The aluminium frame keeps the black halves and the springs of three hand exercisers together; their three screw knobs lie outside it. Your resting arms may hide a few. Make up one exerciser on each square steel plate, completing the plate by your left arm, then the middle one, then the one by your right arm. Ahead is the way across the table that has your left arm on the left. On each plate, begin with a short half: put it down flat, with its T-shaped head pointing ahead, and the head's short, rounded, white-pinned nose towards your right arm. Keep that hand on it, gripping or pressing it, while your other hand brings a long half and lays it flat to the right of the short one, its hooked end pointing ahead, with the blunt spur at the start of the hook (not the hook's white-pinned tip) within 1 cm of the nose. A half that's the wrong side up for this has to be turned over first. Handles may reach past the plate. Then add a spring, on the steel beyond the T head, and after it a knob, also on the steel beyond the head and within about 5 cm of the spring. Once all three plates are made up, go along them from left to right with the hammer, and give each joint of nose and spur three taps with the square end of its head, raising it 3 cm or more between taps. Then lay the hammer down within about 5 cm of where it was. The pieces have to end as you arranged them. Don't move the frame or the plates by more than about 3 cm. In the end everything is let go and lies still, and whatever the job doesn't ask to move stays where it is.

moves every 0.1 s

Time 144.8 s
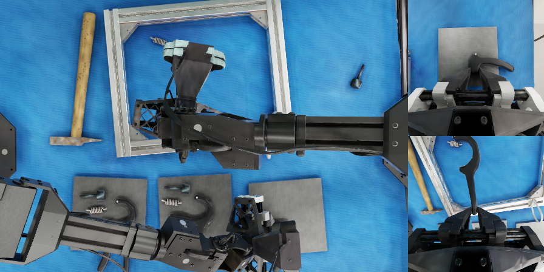C588 R490682269488598515598514486011 L534702212560580503506499400019

R541493493
R542497491
R540500490
R540502489500498499490
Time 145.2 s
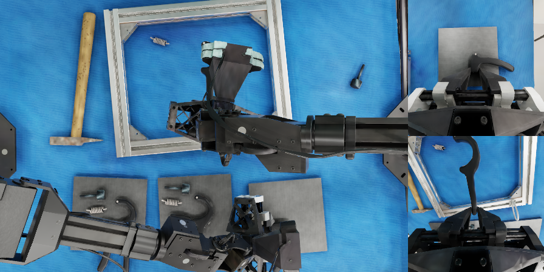C588 R504681268488598515598514487011 L534702212560580503506499400019

R541502488
R541503488
R541503487
R542504487500498498490
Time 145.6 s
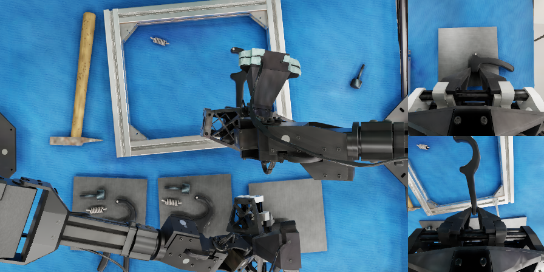C588 R516681265488598514598514487011 L534702212560580503506499400019

R540505486500498498490
R540506485
R541506484
R540506484500498498490
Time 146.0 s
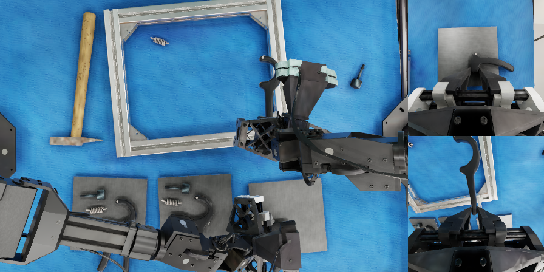C588 R530680261488598514598514488011 L534702212560580503506499400019

R540506483500497498490
R541507482501498497490
R539507482501498497490
R539507480501498497490
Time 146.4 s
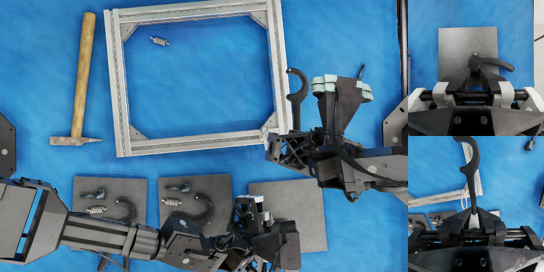C588 R543680255487598514598514489011 L534702212560580503506499400019

R540508479501498497490
R538508479501498496490
R536508477501498496490
R536508475501498496490
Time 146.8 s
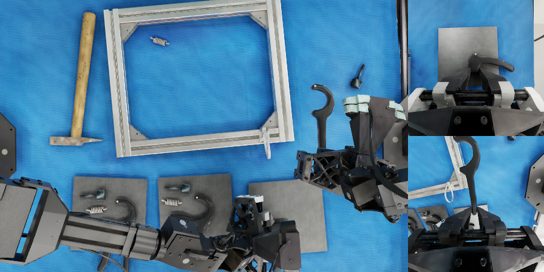C588 R554680247487598514598515490011 L534702212560580503506499400019

R534508476502497496490
R531508473502497496490
R530508470502498496490
R528508472502498496490
